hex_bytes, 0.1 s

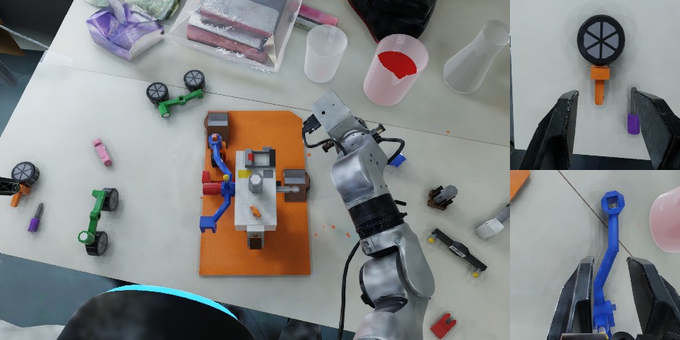R 177 630 342, 12 72 69, 75 -52 41, 22. L -435 615 218, 3 96 27, 99 0 -12, 39. Camera 682, 0 93 37, 100 0 0

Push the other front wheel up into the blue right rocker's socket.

8028098677DF7F8803B617FE7F487E800800800827
